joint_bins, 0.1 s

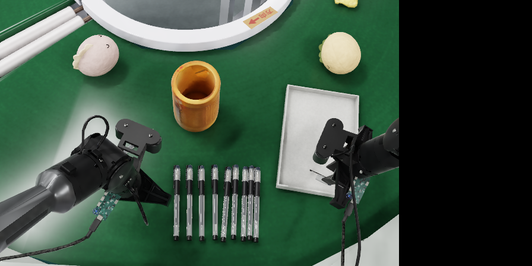R joints -9 103 -57 26 45 -88, 334 -275 40, 14 27 -95, -90 45 -1, 25. L joints -37 102 -63 4 46 -14, 295 101 58, 18 -7 -98, 41 91 1, 20. Camera 7 -9 850, 45 -1 -89, 0 -100 2

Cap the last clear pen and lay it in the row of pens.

128 128 128 128 128 128 79 137 128 129 120 125 152 64
